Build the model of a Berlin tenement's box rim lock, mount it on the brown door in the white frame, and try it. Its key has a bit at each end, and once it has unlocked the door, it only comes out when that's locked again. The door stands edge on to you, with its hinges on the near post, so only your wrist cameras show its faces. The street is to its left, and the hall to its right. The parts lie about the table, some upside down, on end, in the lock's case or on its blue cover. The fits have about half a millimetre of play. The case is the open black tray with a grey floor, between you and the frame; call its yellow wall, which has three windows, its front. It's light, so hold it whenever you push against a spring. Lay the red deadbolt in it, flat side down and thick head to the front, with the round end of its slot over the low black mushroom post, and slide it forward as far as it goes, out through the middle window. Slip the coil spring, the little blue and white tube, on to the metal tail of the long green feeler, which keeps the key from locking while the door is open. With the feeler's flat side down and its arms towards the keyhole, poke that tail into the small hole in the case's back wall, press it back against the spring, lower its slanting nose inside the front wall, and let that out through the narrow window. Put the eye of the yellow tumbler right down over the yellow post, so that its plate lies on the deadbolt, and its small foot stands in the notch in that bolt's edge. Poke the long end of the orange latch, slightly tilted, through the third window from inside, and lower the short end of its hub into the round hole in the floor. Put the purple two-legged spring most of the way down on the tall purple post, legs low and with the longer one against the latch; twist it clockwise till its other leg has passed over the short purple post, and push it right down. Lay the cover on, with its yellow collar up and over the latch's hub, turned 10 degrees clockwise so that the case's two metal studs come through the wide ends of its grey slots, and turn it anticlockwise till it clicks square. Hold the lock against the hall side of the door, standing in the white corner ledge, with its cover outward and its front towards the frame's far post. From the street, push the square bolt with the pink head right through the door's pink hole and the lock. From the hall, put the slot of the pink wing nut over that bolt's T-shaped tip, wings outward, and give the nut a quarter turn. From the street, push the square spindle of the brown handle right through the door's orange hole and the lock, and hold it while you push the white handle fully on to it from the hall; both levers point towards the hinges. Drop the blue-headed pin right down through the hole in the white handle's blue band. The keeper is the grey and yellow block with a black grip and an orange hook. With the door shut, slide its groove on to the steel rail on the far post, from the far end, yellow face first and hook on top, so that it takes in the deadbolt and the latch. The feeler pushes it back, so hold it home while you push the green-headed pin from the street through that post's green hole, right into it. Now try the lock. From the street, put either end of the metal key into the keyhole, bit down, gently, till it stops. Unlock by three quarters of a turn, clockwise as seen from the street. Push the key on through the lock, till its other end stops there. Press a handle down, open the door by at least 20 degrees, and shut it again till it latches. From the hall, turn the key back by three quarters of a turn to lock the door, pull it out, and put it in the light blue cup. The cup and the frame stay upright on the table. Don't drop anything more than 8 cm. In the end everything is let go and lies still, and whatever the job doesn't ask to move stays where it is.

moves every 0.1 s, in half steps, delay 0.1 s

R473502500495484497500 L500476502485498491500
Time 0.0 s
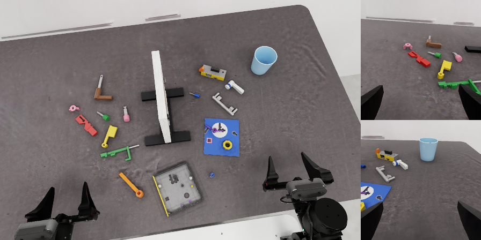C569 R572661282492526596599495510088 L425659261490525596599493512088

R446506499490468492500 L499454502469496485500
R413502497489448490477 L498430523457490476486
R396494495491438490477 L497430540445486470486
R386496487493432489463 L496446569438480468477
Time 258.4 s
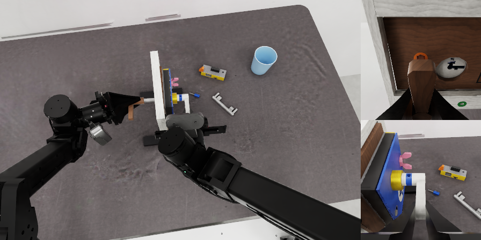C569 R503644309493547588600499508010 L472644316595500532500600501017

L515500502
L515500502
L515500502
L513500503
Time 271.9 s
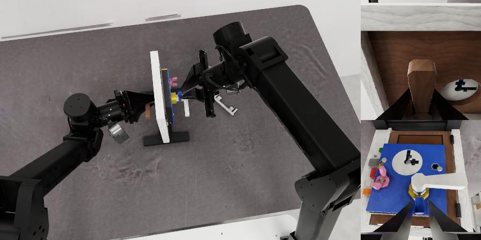C569 R500638319430571499509506401018 L484644317595500532499600501017

L500500500500500500510
L500500502500500500508
L510500498
L510500498
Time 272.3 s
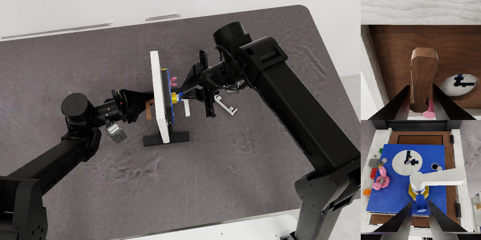C569 R500638319430571499509506401018 L482644318594501533499600500026

L506498499
hold
hold
hold
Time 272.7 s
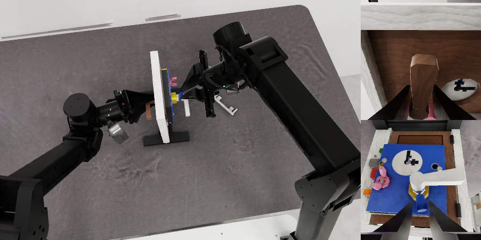C569 R500638319430571499508506401018 L483644317595501532499600500026

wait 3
R500500500500500500482
R500500500500500500482
R500500500500500500490
R500500500500500500490
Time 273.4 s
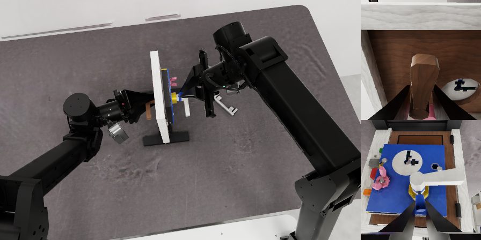C569 R500638319430571499508506401011 L483644318595500532499600500026

R500500500500500500490
R502504500
R502508500
R502512500
R502516501499500496490
R504520501
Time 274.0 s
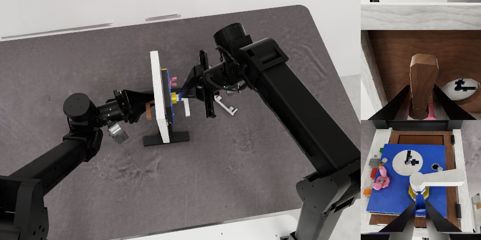C569 R500638319429570499508507401011 L483644318595500532499600500026

R504524499
R504522499
R504520499497500495490
R504520499496500493490
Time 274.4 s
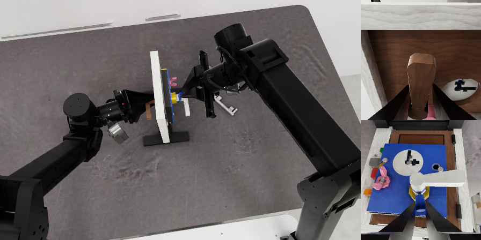C569 R500639319428570499508508401011 L483644318595500532499600500026

R502520500496500493490
R502520500497500495490
R504520499499500494490
R504518501
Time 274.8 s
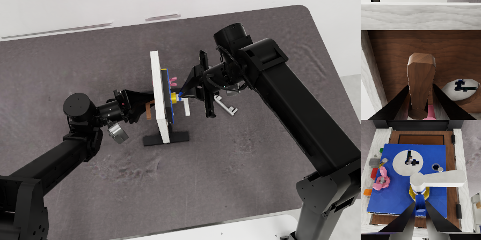C569 R500639319429570499509507401011 L483644318595500532499600500026

R504518501499502494490
R504518501497502495490
R504518501497502495490
R504518501497502495490
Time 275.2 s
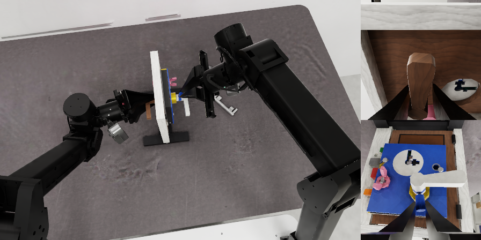C569 R500639319428570499509508401010 L483644318595500532499600500026

R500510500499500496490
R496502499500500498490
R496498499500500500490
R493494498500498502490
R495494497 L500500500500500500473
R495496497 L500500500500500500473
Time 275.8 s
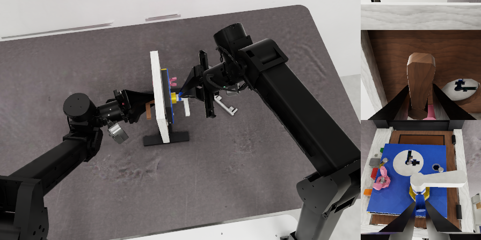C569 R500639319429570499509508401010 L483644318595500532499600501022

R495498497 L500504500498500500484
R496498499 L500504500498500500484
R497498497 L500504500498500500484
R497496497 L504502499
R498498499 L506502501
R498502499 L506502501
R498506499 L504502501
R498508499498500500490 L504502501
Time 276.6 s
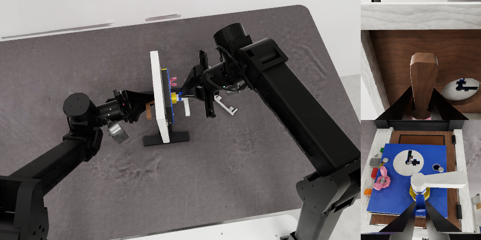C569 R500639319429570499509508401010 L483644318595500532499600501017

R498512499 L504502501
R498514499 L504502501
R498516499 L504502501
R497514497 L504502501
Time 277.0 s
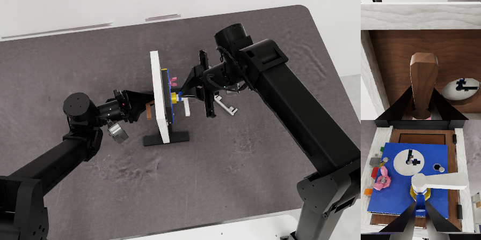C569 R500639319428569499509508401010 L483644318595500532499600501017

R497512497
R497512497
R497514497
R497514497
R497512497
R497512497
R497512497
R500510498 L502502500
R500508500 L500502500
R502510501
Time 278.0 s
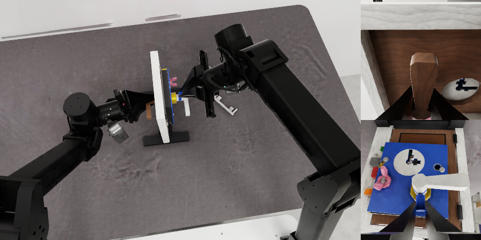C569 R500639319428569499509508401010 L483644318595500532499600501017

R506514501
R504514501
R500516500
R502514501
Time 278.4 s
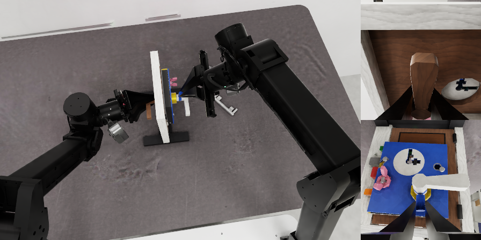C569 R500639319427568498509508401010 L484644318595500532499600501017

R504514501
R504514501
R504514501
R504514501
R504514501
R504514501
R504514501
R504516501499502494490
R504514501499502494490
R502508501499502496490
R502502500500500498490
R500498500502500500490 L500500500
R500500500502500500514
R500502500500500500508
R500500500500500500505
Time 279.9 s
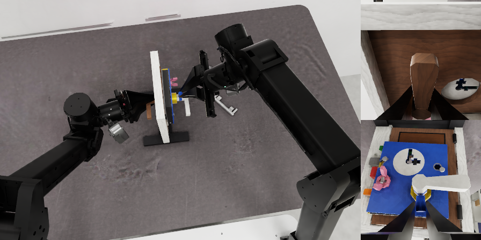C569 R500639319427568498509508401012 L484644318595500532499600501017

R501494504
R501492504
R503494503
R501494504
R500494502
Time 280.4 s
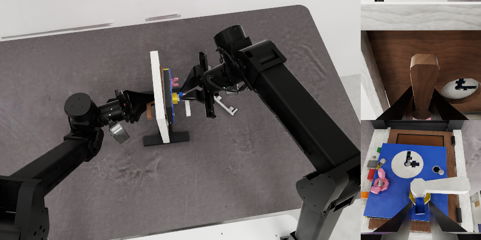C569 R500640319428569498509507401018 L484644318595500532499600501017

R500494500
R500496500
hold
L496500499
L492500500
L492500500
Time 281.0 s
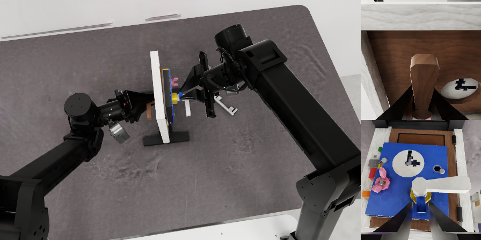C569 R500640319427569498509507401018 L484644318595501532499600501017

L496500499
L500500498502500500514
L500500500502500500509
R521484503504498499500 L471498491502500500507
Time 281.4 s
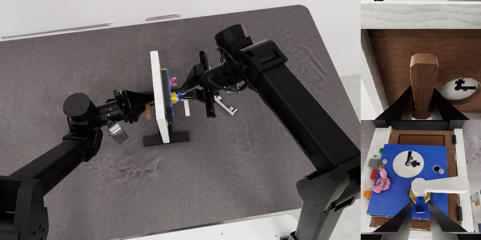C569 R500640319427569498509507401018 L483644318595501532499600501018

R545468505506494499500 L444494483
R549488525533474498500 L422494517493484504500
R539520542559454496500 L417494556482470511500
R530544554574440492500 L414512579467456518500
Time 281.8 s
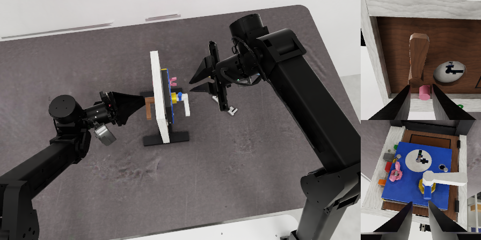C569 R507635323427568501518522404018 L473645319593504537498600495026

R529546559580436491500 L413528583459448525500
R533544560582436490504 L431562571448444540505
R535546559583436488500 L448586558443446551505
R537548559583434486500 L462602528440452564500
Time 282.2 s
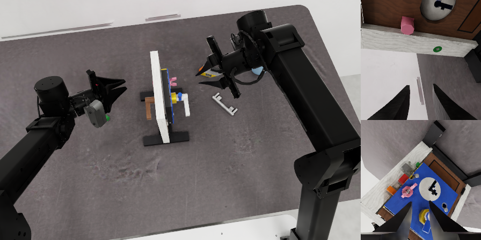C569 R512642334428569506551560438020 L458652334573534559486592464028

R539548558585434485500 L466612502439458571500
R541550556583434484500 L460598471443468578500
R543550557582434482500 L453580452446476583500
R544550555582434480500 L445546435451488586500
